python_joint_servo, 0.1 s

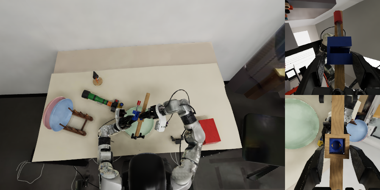R joints -82 -43 42 29 5 -69 69, 289 0 232, 0 76 -65, -21 64 74, 42. L joints -39 20 1 37 -79 72 -69, 300 45 194, 19 -74 65, -19 62 76, 41. Camera 29 24 1023, 43 -3 -90, -3 -100 1
right.servo_j([-1.432, -0.758, 0.739, 0.503, 0.094, -1.196, 1.203])
right.gripper.move(0.042)
left.servo_j([-0.678, 0.344, 0.022, 0.654, -1.372, 1.256, -1.206])
left.gripper.move(0.041)

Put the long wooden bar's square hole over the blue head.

right.servo_j([-1.434, -0.745, 0.734, 0.522, 0.080, -1.201, 1.198])
right.gripper.move(0.000)
left.servo_j([-0.678, 0.344, 0.022, 0.654, -1.372, 1.254, -1.206])
left.gripper.move(0.000)
